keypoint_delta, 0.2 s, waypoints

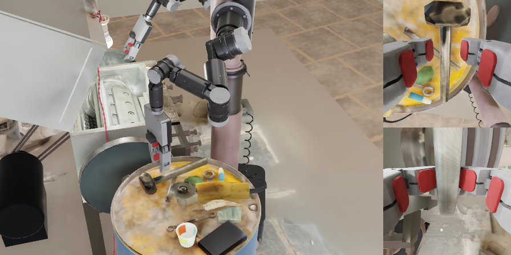R -375 1340 2370, -51 85 -13, -23 0 97, 15. L -125 1279 1415, 0 100 1, -48 0 88, 55. Base. Head 14 58. Camera 1378, 0 61 79, 100 0 0

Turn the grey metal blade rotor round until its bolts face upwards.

R491493497500501505502501497 L500500500502500496498500504 B500500499 E499501
